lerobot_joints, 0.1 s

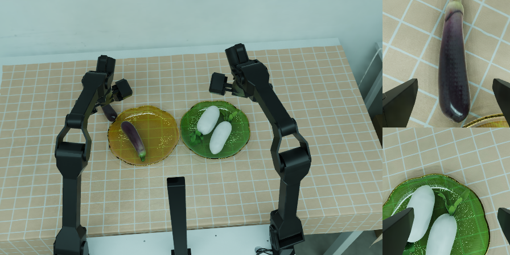R joints 14 105 102 -58 9 28, 442 -221 207, 48 -3 -88, -26 -96 -11, 74. L joints -12 134 118 -52 -10 -35, 538 223 79, 39 10 -91, 40 -91 7, 67. Camera -380 2 1250, 56 -5 -83, -9 -100 0
{"right_j1.pos": 13.9, "right_j2.pos": 105.5, "right_j3.pos": 101.5, "right_j4.pos": -58.3, "right_j5.pos": 8.6, "right_j6.pos": 28.3, "right_grip.pos": 86, "left_j1.pos": -11.9, "left_j2.pos": 133.8, "left_j3.pos": 117.7, "left_j4.pos": -52.0, "left_j5.pos": -10.3, "left_j6.pos": -34.5, "left_grip.pos": 78}

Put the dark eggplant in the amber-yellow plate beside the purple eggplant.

{"right_j1.pos": 13.9, "right_j2.pos": 105.5, "right_j3.pos": 101.5, "right_j4.pos": -58.3, "right_j5.pos": 8.6, "right_j6.pos": 28.3, "right_grip.pos": 86, "left_j1.pos": -11.8, "left_j2.pos": 134.0, "left_j3.pos": 117.6, "left_j4.pos": -51.7, "left_j5.pos": -10.6, "left_j6.pos": -34.6, "left_grip.pos": 78}
